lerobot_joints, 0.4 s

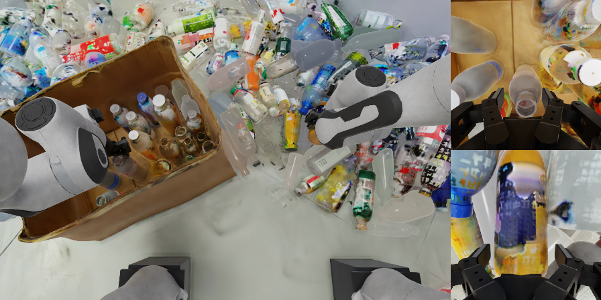R joints 6 44 2 -125 -4 168 -14, 504 -224 79, -3 0 -100, -32 -95 1, 84. L joints 5 9 12 -159 -8 170 -44, 360 439 217, 2 2 -100, 42 -91 -1, 52. Camera 172 104 938, 29 2 -96, 1 -100 -1
{"right_j1.pos": 5.9, "right_j2.pos": 44.2, "right_j3.pos": 1.9, "right_j4.pos": -125.4, "right_j5.pos": -4.3, "right_j6.pos": 167.9, "right_j7.pos": -14.4, "right_grip.pos": 99, "left_j1.pos": 5.3, "left_j2.pos": 9.2, "left_j3.pos": 12.4, "left_j4.pos": -159.3, "left_j5.pos": -8.3, "left_j6.pos": 170.0, "left_j7.pos": -43.7, "left_grip.pos": 62}

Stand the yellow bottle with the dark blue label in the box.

{"right_j1.pos": 6.5, "right_j2.pos": 50.0, "right_j3.pos": 1.1, "right_j4.pos": -121.1, "right_j5.pos": -4.4, "right_j6.pos": 170.7, "right_j7.pos": -13.9, "right_grip.pos": 95, "left_j1.pos": 3.2, "left_j2.pos": -6.0, "left_j3.pos": 17.6, "left_j4.pos": -160.5, "left_j5.pos": 5.4, "left_j6.pos": 156.3, "left_j7.pos": -54.0, "left_grip.pos": 61}
